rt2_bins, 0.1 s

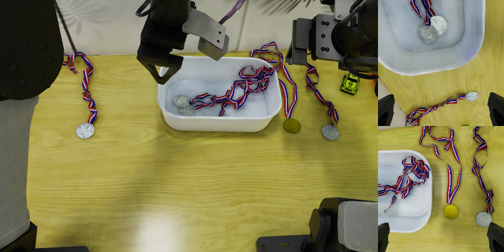R 284 -249 176, 43 8 -90, -6 -99 -12, 89. L 320 2 151, 1 8 -100, -97 23 1, 88. Camera -86 -3 556, 54 -5 -84, -5 -100 3

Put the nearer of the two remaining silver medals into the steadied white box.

1 128 128 128 128 128 128 1 128 128 128 128 128 128 1
